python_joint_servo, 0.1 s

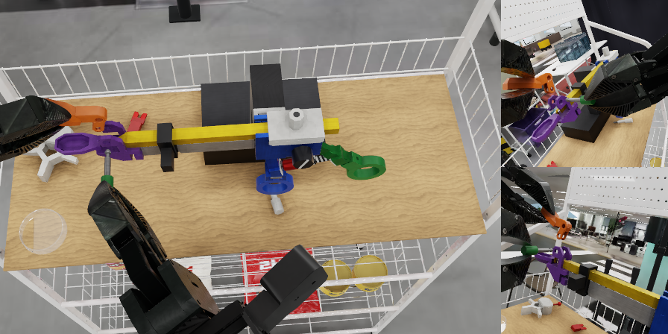R joints -29 -12 82 -104 -92 -49 -34, 476 164 230, 87 48 -14, 0 -28 -96, 11. L joints -34 65 -31 -91 -42 -49 -13, 537 207 283, 52 -75 -41, 6 51 -86, 13. Camera 239 38 774, 43 -3 -90, -8 -100 0
right.servo_j([-0.497, -0.216, 1.428, -1.822, -1.601, -0.850, -0.589])
right.gripper.move(0.011)
left.servo_j([-0.596, 1.136, -0.544, -1.595, -0.734, -0.855, -0.223])
left.gripper.move(0.013)

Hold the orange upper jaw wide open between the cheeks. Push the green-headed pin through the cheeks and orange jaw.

right.gripper.move(0.000)
left.servo_j([-0.597, 1.120, -0.544, -1.548, -0.782, -0.887, -0.138])
left.gripper.move(0.000)
